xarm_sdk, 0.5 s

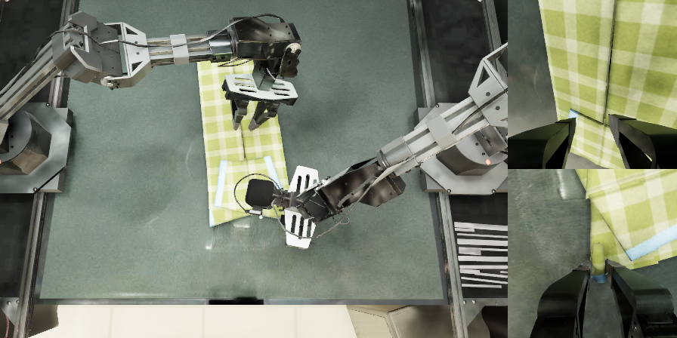R -142 -90 24, 5 29 -96, 99 -17 0, 12. L 41 -3 65, -33 35 -88, 14 -90 -41, 30. Camera -285 -24 862, 28 0 -96, 0 -100 0
right.set_servo_cartesian([-142.3, -90.3, 24.3, -179.9, -17.0, 80.1])
right.set_gripper_position(194)
left.set_servo_cartesian([40.9, -2.7, 64.5, -155.0, 14.6, 15.5])
left.set_gripper_position(496)

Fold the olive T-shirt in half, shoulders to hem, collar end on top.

right.set_servo_cartesian([-146.6, -90.9, 37.4, -179.9, -16.0, 80.4])
right.set_gripper_position(0)
left.set_servo_cartesian([34.0, 100.7, 125.2, -173.2, 7.5, 10.1])
left.set_gripper_position(498)
